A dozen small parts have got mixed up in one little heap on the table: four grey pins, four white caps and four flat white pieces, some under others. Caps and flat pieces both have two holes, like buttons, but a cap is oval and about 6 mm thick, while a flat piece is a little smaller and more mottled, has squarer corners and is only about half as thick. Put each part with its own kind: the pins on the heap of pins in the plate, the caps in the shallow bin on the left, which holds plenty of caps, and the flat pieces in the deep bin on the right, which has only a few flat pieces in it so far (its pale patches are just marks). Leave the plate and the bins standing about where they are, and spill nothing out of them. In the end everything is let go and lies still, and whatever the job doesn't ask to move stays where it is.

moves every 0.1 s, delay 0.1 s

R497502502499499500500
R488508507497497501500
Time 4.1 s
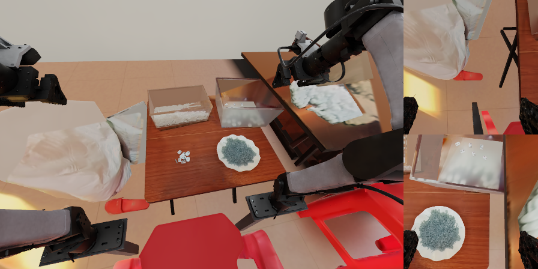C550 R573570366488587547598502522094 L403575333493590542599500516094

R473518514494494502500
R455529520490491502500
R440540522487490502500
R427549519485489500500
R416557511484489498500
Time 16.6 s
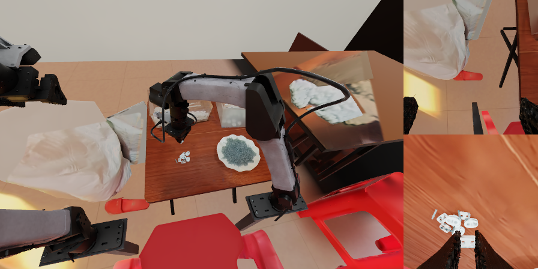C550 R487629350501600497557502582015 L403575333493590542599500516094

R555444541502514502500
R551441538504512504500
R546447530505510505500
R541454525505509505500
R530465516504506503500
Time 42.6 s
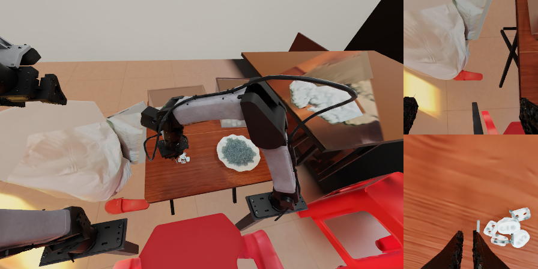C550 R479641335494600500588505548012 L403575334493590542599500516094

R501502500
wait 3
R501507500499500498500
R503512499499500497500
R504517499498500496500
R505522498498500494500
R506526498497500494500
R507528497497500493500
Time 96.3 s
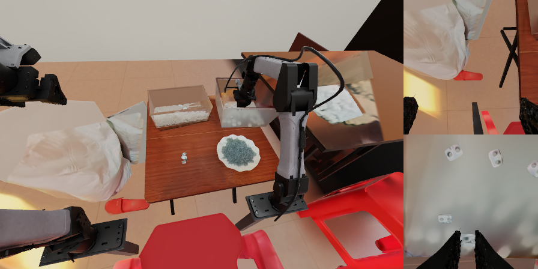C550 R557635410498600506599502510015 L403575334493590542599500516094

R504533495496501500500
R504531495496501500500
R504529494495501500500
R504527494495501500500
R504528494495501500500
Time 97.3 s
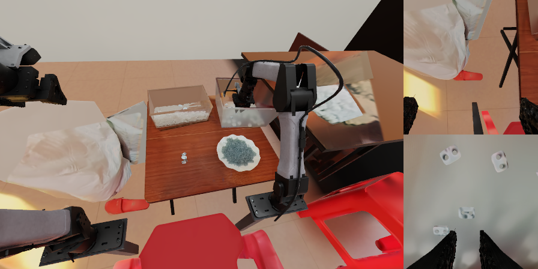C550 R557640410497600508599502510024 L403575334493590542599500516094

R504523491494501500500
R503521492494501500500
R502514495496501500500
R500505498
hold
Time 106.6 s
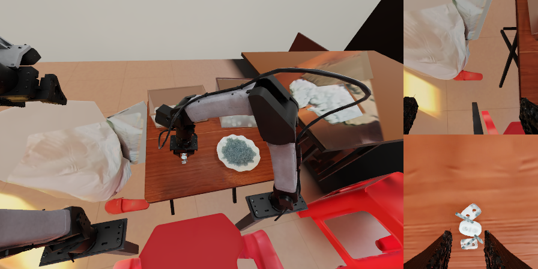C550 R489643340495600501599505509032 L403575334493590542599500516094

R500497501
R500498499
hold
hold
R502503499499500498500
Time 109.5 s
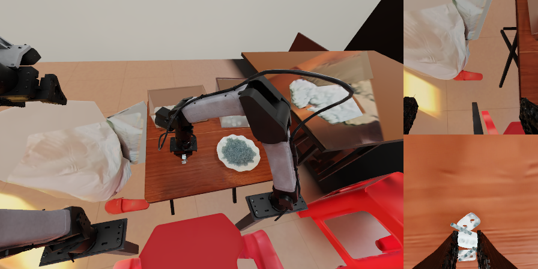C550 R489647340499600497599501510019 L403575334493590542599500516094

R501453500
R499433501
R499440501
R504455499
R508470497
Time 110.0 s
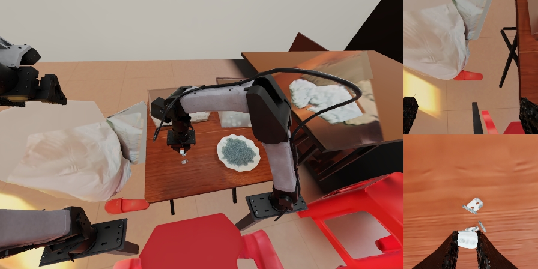C550 R488636340501600496599500510019 L403575334493590542599500516094

R506475499
R502475501503500503500
R500475502503500504500
R499477502504500504500
R498481503503500504500
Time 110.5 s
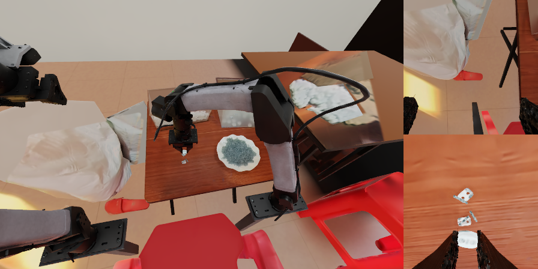C550 R490633339502600496599499510019 L403575334493590542599500516094

R498489503503500502500
R499497502
R500502502
R500503501
R500503501
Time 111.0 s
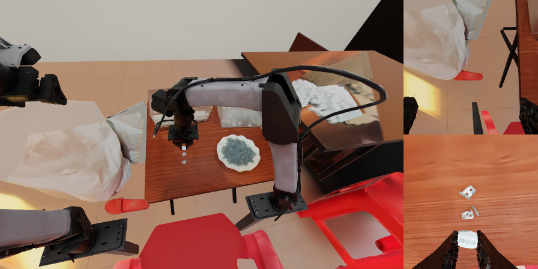C550 R490629340499600498599501510019 L403575334493590542599500516094

R500503500
R500503500
R500503500
R499503499
R499503499
R499503499
R496491519500499501500
R492478538501498502500
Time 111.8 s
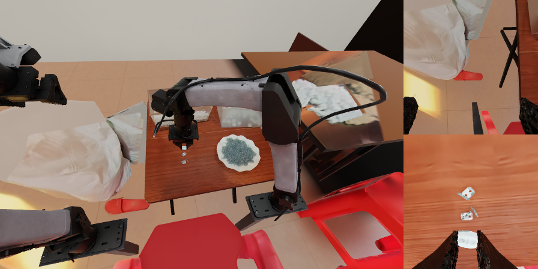C550 R490629341499600499599501510019 L403575334493590542599500516094

R489469555504497506500
R493469559505495507500
R499478547505493505500
R497485539505492504500
R496493535506491503500
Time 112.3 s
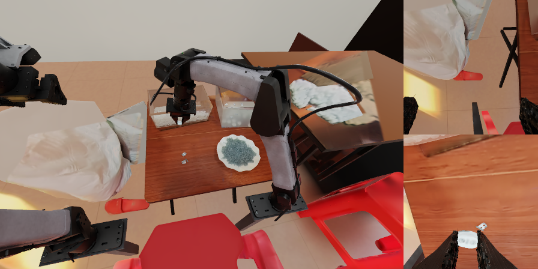C550 R484614363485598509598514512019 L403575334493590542599500516094

R494496537506491504500
R493501540507492504500
R491503544509493505500
R488506545510493505500
R485507547511493506500
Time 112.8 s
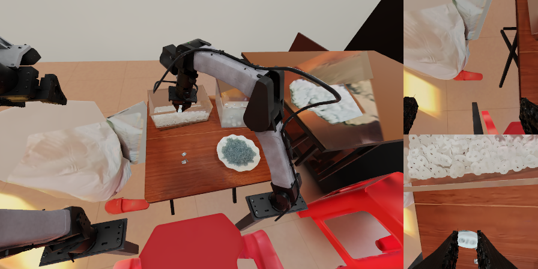C550 R483612377480597515597517519019 L403575334493590542599500516094

R483511550512493507500
R483514551513493508500
R484519550513494507500
R482521550513493507500
R481526548512494506500
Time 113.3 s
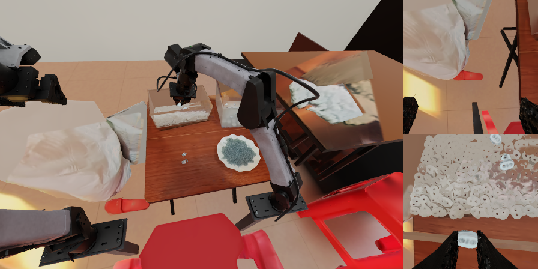C550 R480616390474594523595520525019 L403575334493590542599500516094

R482528547512494506500
R483527543511495505500
R484524539510496505500
R485519533508497505500
R487518525507498505500
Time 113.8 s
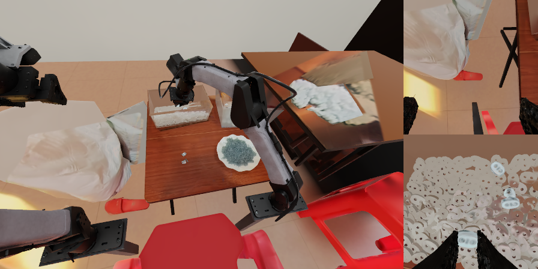C550 R477628401472592528593520530019 L403575334493590542599500516094

R490515519506498504500
R491514515505498504500
R494518512503498502500
R495521510502498501500
R496522510
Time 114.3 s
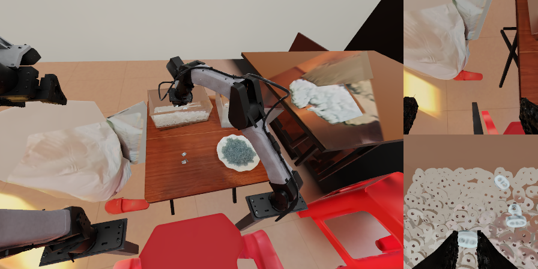C550 R475631405469590531593521531019 L403575334493590542599500516094

R496523509
R497523509
R497522508
R497519508502499501514
R497516509502499502507
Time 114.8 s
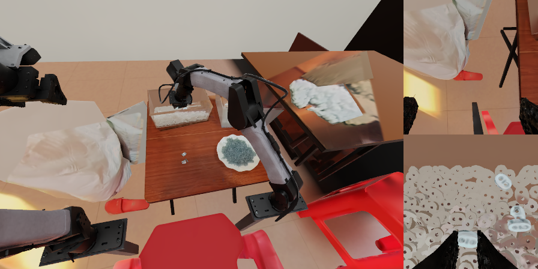C550 R475634405470590531593520532024 L403575334493590542599500516094

R496514509
R497513508
R497513508
R497513507
R498511506
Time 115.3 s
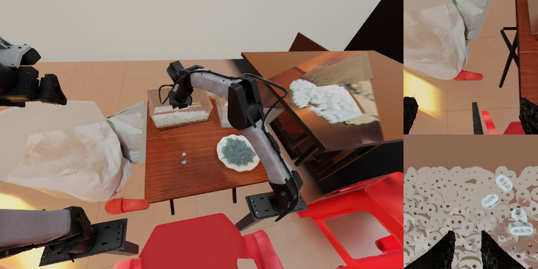C550 R475636406469590532593521532026 L403575334493590542599500516094

R498508504
R497503503
R497500501
R497498500
R498498499
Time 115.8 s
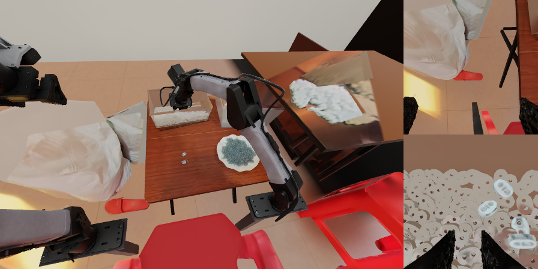C550 R475638407469589533592521532026 L403575334493590542599500516094

R498498499
R499498499
R499498499
R499498499
R499498499
R499498499
R499498499
R500498500
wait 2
R500476497501500501500
R500454495502500502500
R503438481502496500500
R505427467502493499500
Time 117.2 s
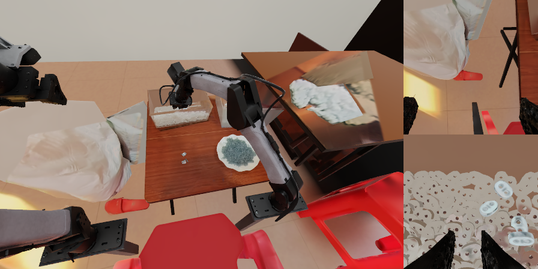C550 R474634407468589533592521533026 L403575334493590542599500516094

R510424452500489495500
R506439459501490496500
R508449452499488494500
R511466453497486491500
R515471450496484489500
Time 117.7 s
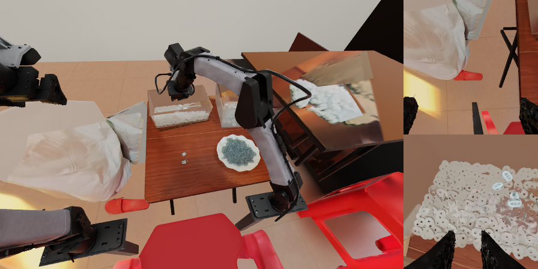C550 R476615396468590530589518542026 L403575334493590542599500516094

R514477448497482488500
R514481446497481488500
R515490446496481488500
R516498447495481488500
R516505451495481488500
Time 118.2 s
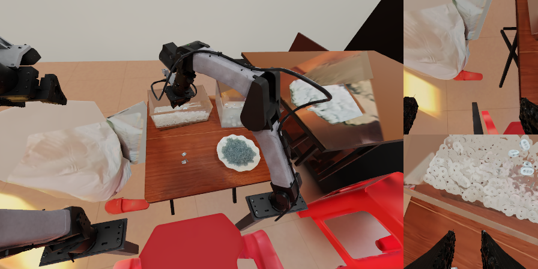C550 R479613377476595518578508562026 L403575334493590542599500516094

R516508453495481488500
R514509454496480489489
R514508454496480490489
R514507455497480491494
R513506457497480492500
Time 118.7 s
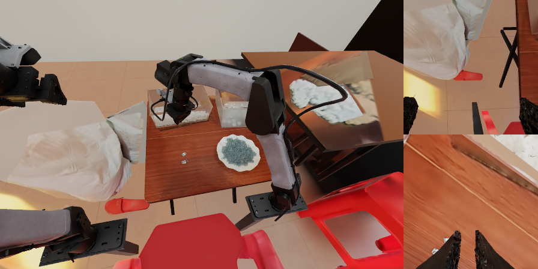C550 R482621364487599508565503576016 L403575334493590542599500516094

R512508459497481493500
R510509461498481494500
R510514464498487495500
R507515469499492498500
R505508480500496500500
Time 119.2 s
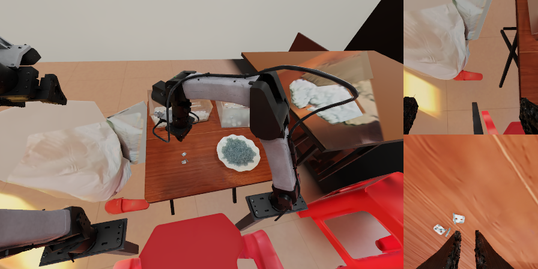C550 R486632348499600499547501588016 L403575334493590542599500516094

R503507487
R501505492502499503500
R502507490502499503500
R501501491502499502500
R500499492502500503500
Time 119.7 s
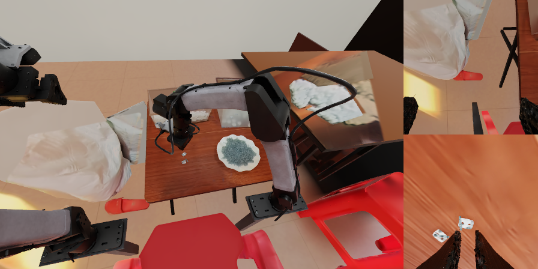C550 R487639345500600499545501589016 L403575334493590542599500516094

R500497494502500503500
R503500494
R503498494
R502498494
R503499493
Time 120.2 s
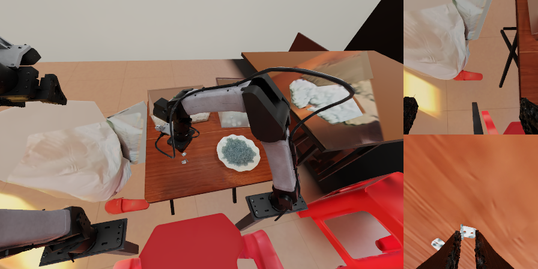C550 R487642345498600500545501589016 L403575334493590542599500516094

R504499493
R504499493
R504498493
R504498493
R505497492
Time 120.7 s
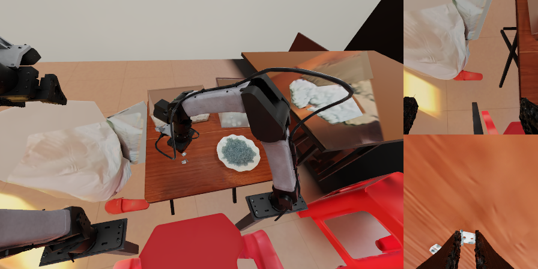C550 R486643345496600501545501590016 L403575334493590542599500516094

R505496492
R505496492
R506496492
R505495493
R502493497
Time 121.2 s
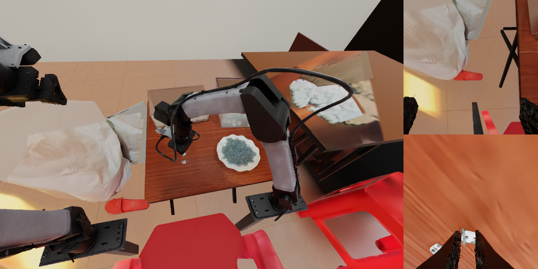C550 R487644344498600500544501590016 L403575334493590542599500516094

R501493499
R501496500
hold
R502501499
R502501499
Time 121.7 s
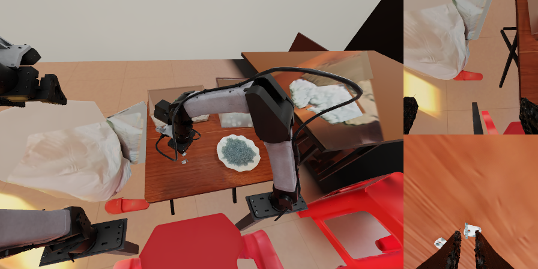C550 R487642343496600501545501589016 L403575334493590542599500516094

R502501499
R502501499
R502501499
R502501499
R502501499
R502501499
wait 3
R501505500499500498500
R502510499
R502513499498500497500
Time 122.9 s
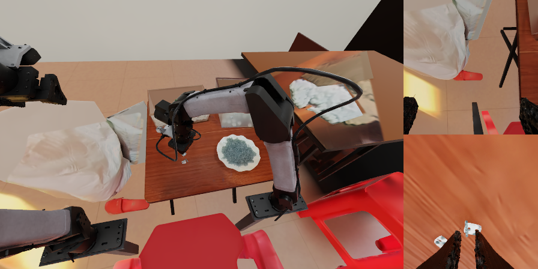C550 R488642343497600500545501589016 L403575334493590542599500516094

R503515499498500496500
R503518498498500496500
R504522498497500495500
R504523497497500495500
R504523497497500495500
R503519498497500496500
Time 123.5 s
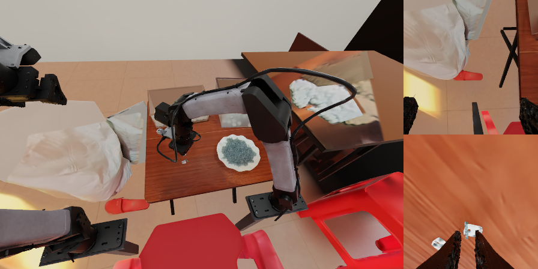C550 R488644342499600499545501589016 L403575334493590542599500516094

R502516499498500496500
R502515499498500497500
R502514499498500497500
R501513499498500497495
R501513499498500497495
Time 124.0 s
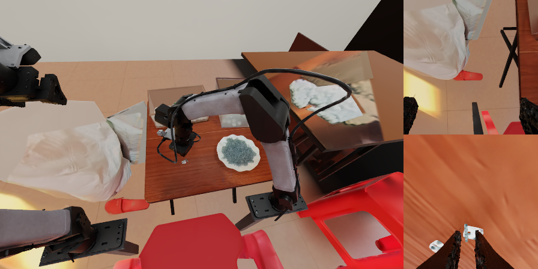C550 R489646342501600498545501589013 L403575334493590542599500516094

R501511500499500498495
R500509499499500498495
R500509499498500499495
R501509499499500499495
R501509500
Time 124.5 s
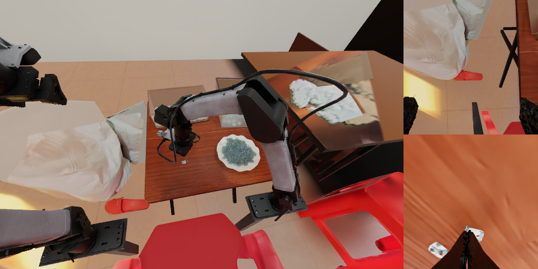C550 R489646342502600498545501589002 L403575334493590542599500516094

R501509500
R502509500
R501509500
R500493500
R500477501500500501500
R500456501
R499435501
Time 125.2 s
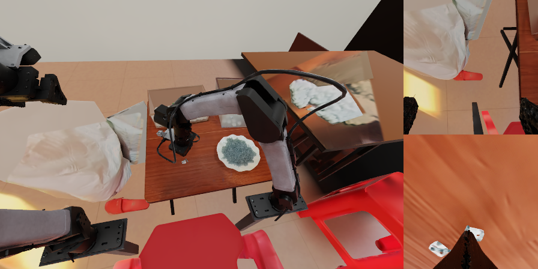C550 R490645342504600496545501589001 L403575334493590542599500516094

R497440503502500503500
R500453501502500503507
R506469498
R504473499502500503500
R500473502503500504500
